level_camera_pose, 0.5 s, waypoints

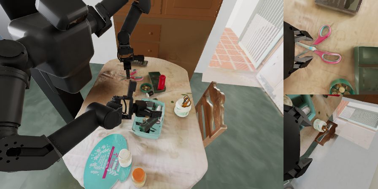R 94 516 393, 98 18 9, 17 -50 -85, 107. L -103 675 849, 0 100 0, 15 0 -99, 58. Camera 695, 1 73 69, 100 -1 0
R523629348598518509517450415107 L474669462500600500515500401058

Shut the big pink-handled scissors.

R524629348598518509517450415107 L474671463500600500515500401058
